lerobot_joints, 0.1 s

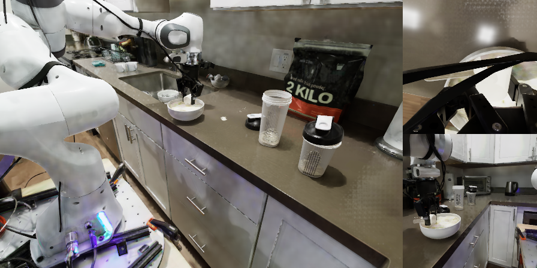R joints -84 -59 90 -116 63 99 152, 508 222 69, -7 4 -100, 22 -97 -5, 45. Camera -23 -491 408, 56 66 -50, 76 -65 0
{"j1.pos": -83.9, "j2.pos": -58.8, "j3.pos": 90.0, "j4.pos": -116.0, "j5.pos": 62.8, "j6.pos": 98.8, "j7.pos": 151.5, "grip.pos": 52}

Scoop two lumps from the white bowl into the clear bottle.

{"j1.pos": -85.4, "j2.pos": -60.9, "j3.pos": 90.4, "j4.pos": -115.4, "j5.pos": 62.7, "j6.pos": 98.9, "j7.pos": 151.9, "grip.pos": 6}
